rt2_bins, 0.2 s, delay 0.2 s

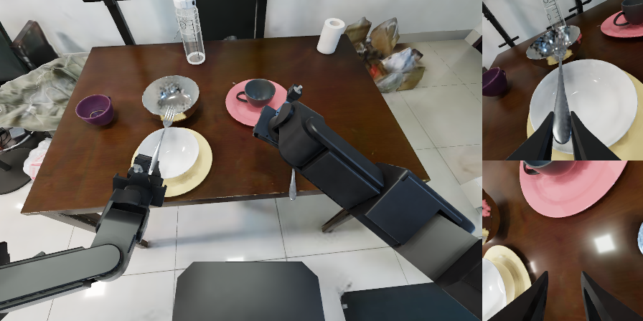R 555 -31 102, 48 31 -82, -22 -86 -45, 35. L 468 240 95, 94 -1 -33, -13 -93 -35, 18. Base. Camera 218 26 548, 50 0 -87, 0 -100 0

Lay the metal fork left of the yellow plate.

0 129 119 129 119 127 129 163 128 136 128 121 128 131 255 128 128 128
